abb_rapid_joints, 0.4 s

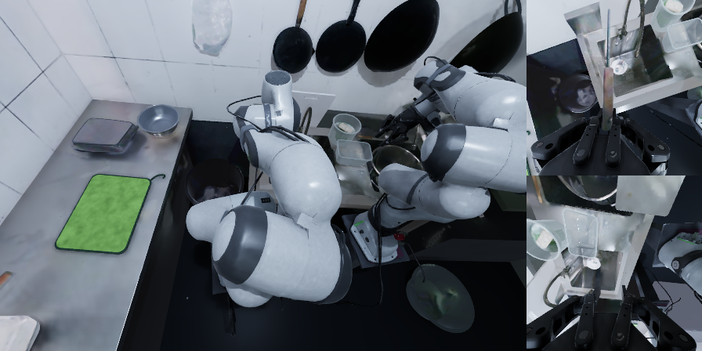R joints -47 -39 17 -154 32 99 47, 296 -358 605, 2 43 -90, -100 6 1, 46. L joints 7 -49 -36 -159 -34 124 26, 322 120 596, 18 -11 -98, -51 -86 0, 22. Camera -259 311 1274, 53 -16 -83, -17 -98 8
T_ROB_R: MoveAbsJ [-47.1,-39.2,16.5,-154.3,32.0,99.3,46.9], vmax, fine, tool0;
T_ROB_R: g_MoveTo 46.2;
T_ROB_L: MoveAbsJ [6.5,-48.8,-35.5,-159.4,-34.3,124.2,26.1], vmax, fine, tool0;
T_ROB_L: g_MoveTo 22.2;

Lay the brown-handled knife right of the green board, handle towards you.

T_ROB_R: MoveAbsJ [-53.2,-34.1,14.6,-155.4,30.4,106.1,48.8], vmax, fine, tool0;
T_ROB_R: g_MoveTo 45.8;
T_ROB_L: MoveAbsJ [13.6,-49.7,-34.0,-161.0,-32.7,125.0,22.1], vmax, fine, tool0;
T_ROB_L: g_MoveTo 0.5;
